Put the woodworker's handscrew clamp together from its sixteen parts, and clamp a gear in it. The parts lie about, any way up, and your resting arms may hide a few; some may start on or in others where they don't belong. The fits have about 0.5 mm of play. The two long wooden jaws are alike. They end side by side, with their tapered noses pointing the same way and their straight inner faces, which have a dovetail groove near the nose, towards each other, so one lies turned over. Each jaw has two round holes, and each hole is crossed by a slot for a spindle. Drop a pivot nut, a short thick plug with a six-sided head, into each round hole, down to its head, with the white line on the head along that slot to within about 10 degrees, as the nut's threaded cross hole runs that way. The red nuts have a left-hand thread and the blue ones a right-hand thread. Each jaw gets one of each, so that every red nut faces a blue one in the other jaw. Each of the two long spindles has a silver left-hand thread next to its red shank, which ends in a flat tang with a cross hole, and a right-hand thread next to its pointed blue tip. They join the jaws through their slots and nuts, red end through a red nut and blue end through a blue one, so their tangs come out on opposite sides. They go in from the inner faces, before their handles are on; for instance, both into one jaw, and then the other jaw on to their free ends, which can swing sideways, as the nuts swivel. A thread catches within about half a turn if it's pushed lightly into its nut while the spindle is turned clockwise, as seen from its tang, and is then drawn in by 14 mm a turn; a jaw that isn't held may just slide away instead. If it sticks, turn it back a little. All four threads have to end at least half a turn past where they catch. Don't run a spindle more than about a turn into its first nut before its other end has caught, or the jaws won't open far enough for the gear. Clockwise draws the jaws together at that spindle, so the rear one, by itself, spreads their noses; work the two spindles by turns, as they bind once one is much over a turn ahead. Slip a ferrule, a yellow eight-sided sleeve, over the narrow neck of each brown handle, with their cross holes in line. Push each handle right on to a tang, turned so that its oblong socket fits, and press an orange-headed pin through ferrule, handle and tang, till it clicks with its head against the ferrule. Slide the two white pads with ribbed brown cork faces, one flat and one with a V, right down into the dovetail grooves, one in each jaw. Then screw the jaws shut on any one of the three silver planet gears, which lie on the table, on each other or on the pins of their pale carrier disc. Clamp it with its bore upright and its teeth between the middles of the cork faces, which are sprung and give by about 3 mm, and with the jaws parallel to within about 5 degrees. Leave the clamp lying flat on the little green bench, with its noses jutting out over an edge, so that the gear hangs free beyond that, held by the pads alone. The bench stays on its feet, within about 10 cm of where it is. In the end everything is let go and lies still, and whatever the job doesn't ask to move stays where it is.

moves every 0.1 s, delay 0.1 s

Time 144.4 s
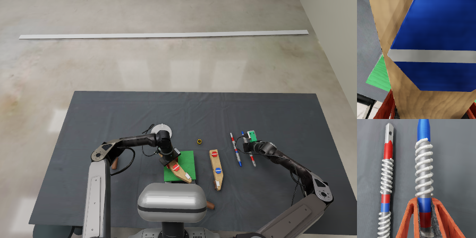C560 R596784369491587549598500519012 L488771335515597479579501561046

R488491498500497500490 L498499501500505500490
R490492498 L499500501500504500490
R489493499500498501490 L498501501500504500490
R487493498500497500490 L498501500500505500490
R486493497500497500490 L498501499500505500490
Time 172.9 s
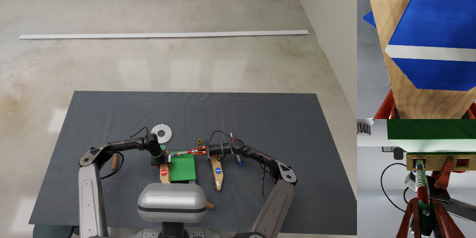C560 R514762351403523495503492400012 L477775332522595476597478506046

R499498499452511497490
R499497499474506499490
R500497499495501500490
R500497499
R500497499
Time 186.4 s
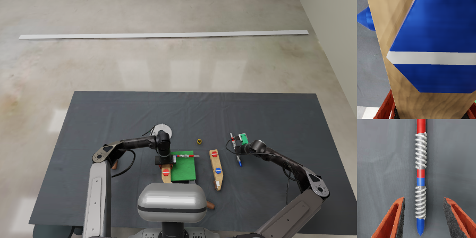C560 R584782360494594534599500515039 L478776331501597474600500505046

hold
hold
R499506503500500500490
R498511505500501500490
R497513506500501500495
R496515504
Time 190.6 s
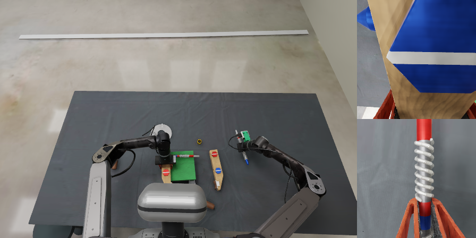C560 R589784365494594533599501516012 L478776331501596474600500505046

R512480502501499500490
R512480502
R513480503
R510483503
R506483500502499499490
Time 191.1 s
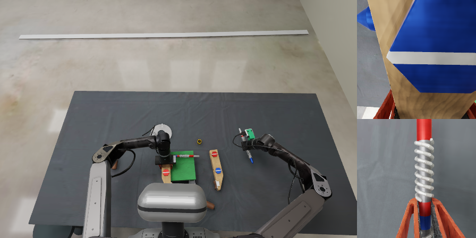C560 R593778365493594533598501518012 L478776331501596474600500505046

R504481497501497499490
R504479496501496500490
R505479497501497500490
R500483496501494499490
R495485494501490499490
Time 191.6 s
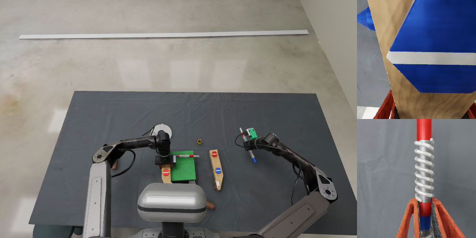C560 R594772363491594532597501524012 L478776331501596474600500505046

R491487493501488500490
R497490496501493500490
R496492496501495500490
R493493494501494500490
R489494493501492500490
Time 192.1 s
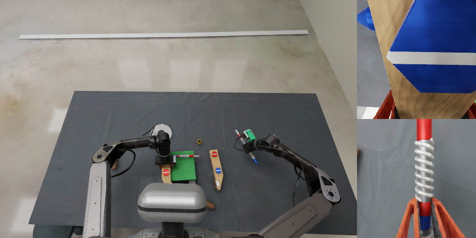C560 R590769360487594531592500539012 L478776331501596474600500505046

R489495493501492500490
R491495494501493500490
R490495494501494500490
R490496494500494500490
R488496493500492500490
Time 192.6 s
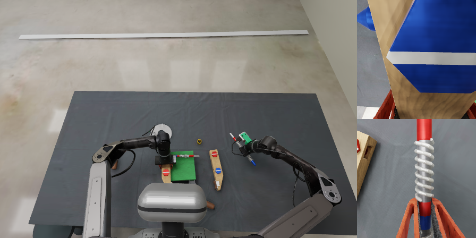C560 R584769356483594529586500551012 L478776331501596474600500505046

R487497493500492500490
R487497493501493500490
R491497495501495500490
R490497495500494500490
R489497494500493500490
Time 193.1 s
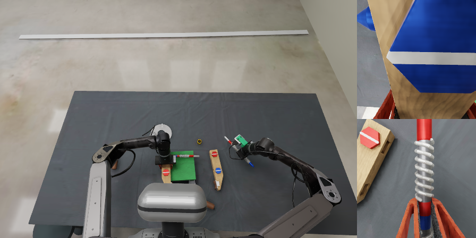C560 R579769352479594527580501560012 L478776331501596474600500505046

R486497492500492500490
R485497492501491500490
R485497492501491500490
R486498492500492500490
R485497492500492500490
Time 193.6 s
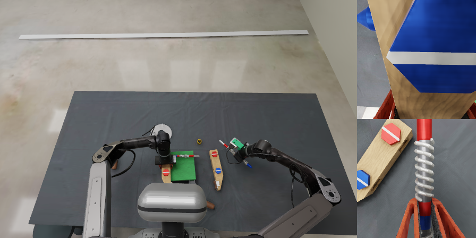C560 R573769348476594524571500570012 L478776331501596474600500505046

R485497492500492500490
R485497492500491500490
R485498492500491500490
R485498492500492500490
R485498491500492500490
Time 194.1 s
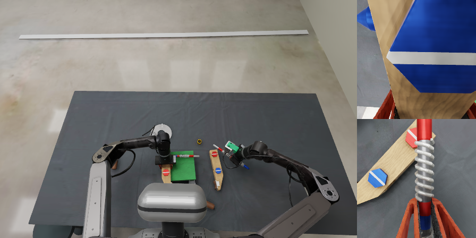C560 R567768345472594521561501579012 L478776331501596474600500505046

R485498491500491499490
R485497491500491499490
R485497492500491500490
R490497495501495500490
R490498495501495500490
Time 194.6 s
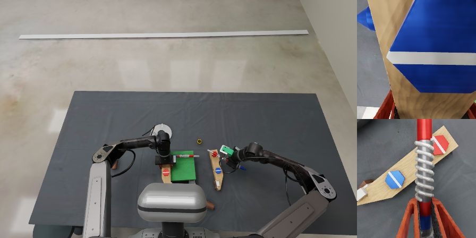C560 R560768340470594517550501587012 L478776331501596474600500505046

R488498494500493500490
R486498492500491500490
R485497492500491500490
R485498491500492499490
R490498495500495499490
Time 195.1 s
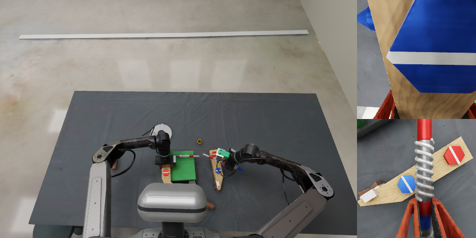C560 R555768337468594513540501592012 L478776331501596474600500505046

R490497495501494500490
R489497494501492500490
R486498492500491500490
R485498492500491500490
R485498491500491499490
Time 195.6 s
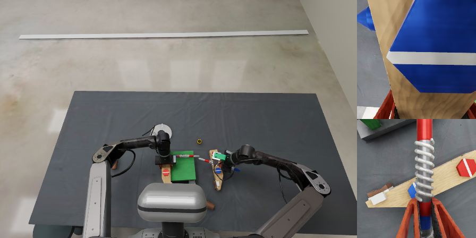C560 R550768334466594510529501596012 L478776331501596474600500505046

R490498494500495499490
R489498495500494500490
R488498494501492500490
R485498492500491500490
R485499492500491500490
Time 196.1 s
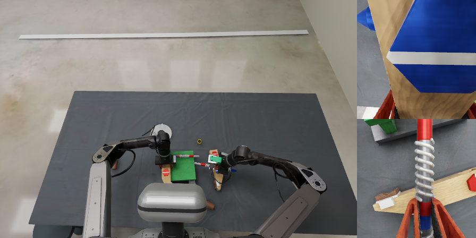C560 R545768331466594506518501598012 L478776331501596474600500505046

R485499493500492500490
R485500494500492499490
R484500495501492499490
R483500495501492500490
R483501495500492500490
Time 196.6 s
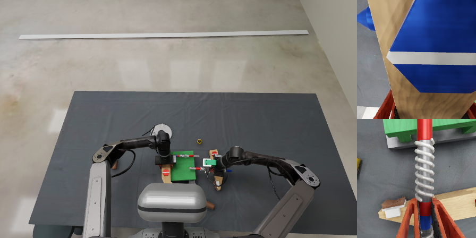C560 R538769328465594501506501600012 L478776331501596474600500505046

R486501496500493500490
R485501498501495500490
R486502499
R485502499
R486502499
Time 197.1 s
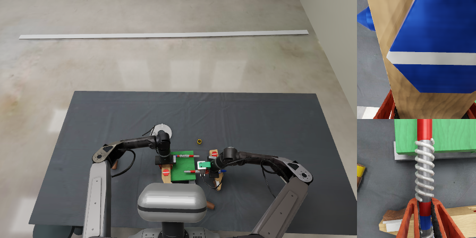C560 R531770326464593499498500600012 L478776331501596474600500505046

R487501499500498499490
R488501499
R489501500
R491501501
R492501501
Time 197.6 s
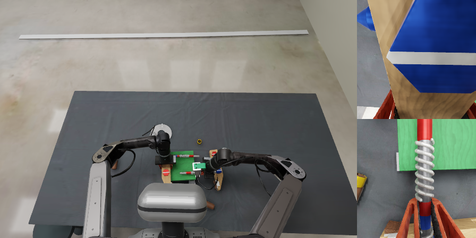C560 R525772325465594498497501600012 L478776331501596474600500505046

R493500501
R495499501
R496499502
R496500502501499499490
R495500502
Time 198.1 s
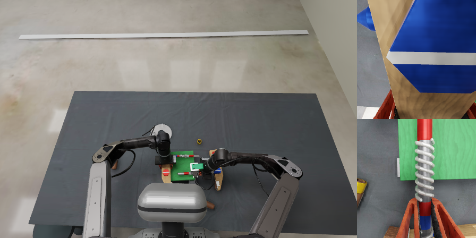C560 R523773325465594498497501600012 L478776331501596474600500505046

R495500502
R496500502
R497500502
R497500502
R497500502
